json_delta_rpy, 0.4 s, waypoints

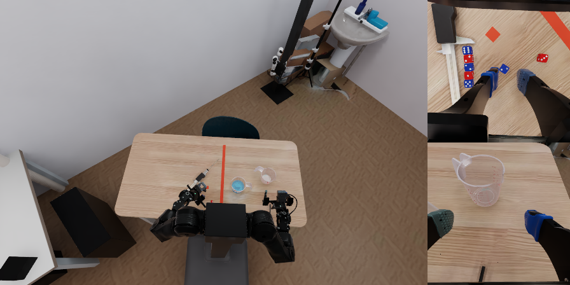R 238 -304 101, 87 3 -49, 3 -100 1, 95. L 211 128 54, 32 -33 -89, -72 -70 0, 27. Camera -121 39 1347, 47 2 -88, 5 -100 0

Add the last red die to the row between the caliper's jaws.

{"right": {"position": {"x": -0.2, "y": 0.0, "z": -0.1}, "grip": 1.00}, "left": {"position": {"x": -22.7, "y": -47.7, "z": -1.7}, "rotation": {"roll": 0.0, "pitch": 0.0, "yaw": -4.9}, "grip": 0.30}}
